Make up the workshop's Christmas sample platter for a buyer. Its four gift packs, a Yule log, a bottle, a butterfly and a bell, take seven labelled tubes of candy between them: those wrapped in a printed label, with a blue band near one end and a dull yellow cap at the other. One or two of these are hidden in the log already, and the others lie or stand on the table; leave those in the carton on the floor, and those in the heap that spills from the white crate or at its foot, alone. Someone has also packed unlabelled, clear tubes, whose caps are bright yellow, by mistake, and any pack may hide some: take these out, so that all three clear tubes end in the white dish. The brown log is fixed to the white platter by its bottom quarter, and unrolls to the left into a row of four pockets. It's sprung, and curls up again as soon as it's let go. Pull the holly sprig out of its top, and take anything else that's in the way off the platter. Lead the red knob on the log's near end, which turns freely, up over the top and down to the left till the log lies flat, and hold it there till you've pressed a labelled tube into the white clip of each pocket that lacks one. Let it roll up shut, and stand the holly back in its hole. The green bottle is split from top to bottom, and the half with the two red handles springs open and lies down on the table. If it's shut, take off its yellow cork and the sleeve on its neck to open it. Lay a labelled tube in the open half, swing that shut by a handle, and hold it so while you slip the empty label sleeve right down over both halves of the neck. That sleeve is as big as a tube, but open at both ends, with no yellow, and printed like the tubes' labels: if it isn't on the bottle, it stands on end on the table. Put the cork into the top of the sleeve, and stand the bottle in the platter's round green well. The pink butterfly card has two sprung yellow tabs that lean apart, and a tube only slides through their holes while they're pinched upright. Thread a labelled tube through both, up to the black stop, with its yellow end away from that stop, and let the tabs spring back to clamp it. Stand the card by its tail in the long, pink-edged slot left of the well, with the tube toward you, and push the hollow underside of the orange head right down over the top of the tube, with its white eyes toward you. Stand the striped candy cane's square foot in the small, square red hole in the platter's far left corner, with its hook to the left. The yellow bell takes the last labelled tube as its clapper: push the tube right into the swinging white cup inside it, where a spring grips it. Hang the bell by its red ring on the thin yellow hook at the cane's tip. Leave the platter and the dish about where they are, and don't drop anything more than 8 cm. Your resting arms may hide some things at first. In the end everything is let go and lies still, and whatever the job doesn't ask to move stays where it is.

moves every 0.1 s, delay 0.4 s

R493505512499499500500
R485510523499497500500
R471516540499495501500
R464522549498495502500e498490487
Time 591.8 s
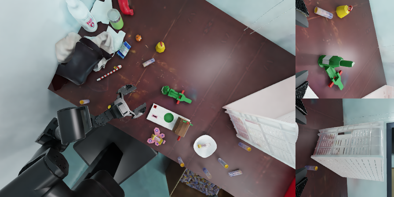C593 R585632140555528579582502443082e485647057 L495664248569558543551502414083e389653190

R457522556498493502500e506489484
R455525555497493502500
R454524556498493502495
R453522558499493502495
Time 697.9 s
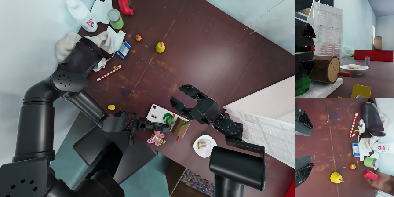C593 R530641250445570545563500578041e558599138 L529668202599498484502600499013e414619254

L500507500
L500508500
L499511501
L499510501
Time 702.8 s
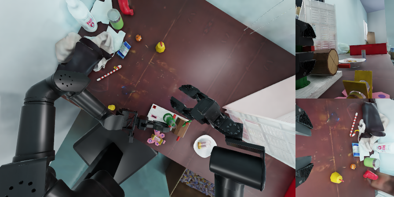C593 R530641250445570545563500578041e558599138 L530672201598501478500600508013e416618255

L499502500
L499502500
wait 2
R501485501 L500501500500500500520
R502471502 L500501501500500500520
R503450504 L500500500500500500517
R504441505 L500501501500500501508
R504449505
R503463504 L499500501
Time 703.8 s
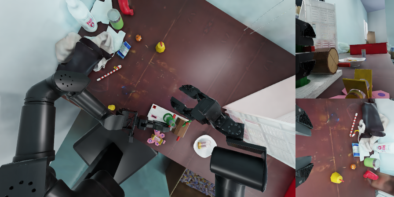C593 R530639250445571544563500578041e558597139 L530673201598502478500600507019e416618255

R502482501 L489495502
R501492500 L480490503
L475488504
L474488505
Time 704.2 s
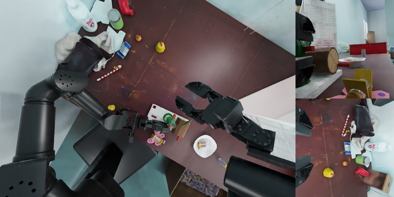C593 R531620252445571545563500578041e557587141 L530673201598502478500600507031e415617255

L470488506503503502500
L466488507506506505500
L460491512513511510500
L456493515518515514500
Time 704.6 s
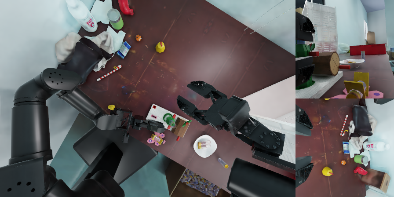C593 R532617252445571545563499578041e557585142 L522669202598502478500600507031e407613255

Re500493500 L458495520521516515500
Re500493500 L462495520521517514500
R502501501 L463496522523519515500
L461498523525521517500
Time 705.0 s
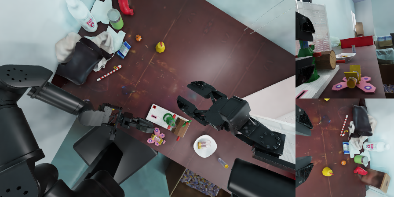C593 R532617252445570545563500578041e557585142 L509667203594513468492598516031e392602254

L461499525527522518508
L462500524527523519508e512489511
L462501522526524519511e521491519
L461503520526524520507
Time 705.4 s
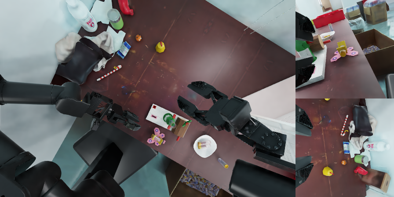C593 R532617252445571545563499578041e557583142 L490668208575546453477585547031e371591242

L461506520526523520509
L462507518525524519506
L463514515523523519506
Re500493500 L465521513522522519500
